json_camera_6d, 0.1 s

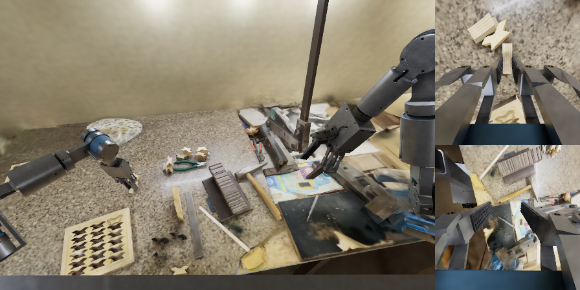R 267 64 612, -19 59 79, -1 -80 60, 59. L -377 189 919, 2 60 80, 99 12 -11, 17. Base. Camera 806, 0 -71 -71
{"right": {"position": [0.267, 0.064, 0.612], "rotation": [-0.983, -0.106, -0.152, -0.006, -0.800, 0.600], "gripper": 0.059}, "left": {"position": [-0.377, 0.189, 0.919], "rotation": [0.160, -0.792, 0.589, 0.987, 0.116, -0.113], "gripper": 0.017}, "base": [0.000, 0.000, 0.000]}

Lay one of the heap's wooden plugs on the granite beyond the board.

{"right": {"position": [0.267, 0.064, 0.612], "rotation": [-0.983, -0.106, -0.152, -0.007, -0.800, 0.600], "gripper": 0.060}, "left": {"position": [-0.376, 0.189, 0.919], "rotation": [0.160, -0.792, 0.589, 0.987, 0.116, -0.112], "gripper": 0.000}, "base": [0.000, 0.000, 0.000]}
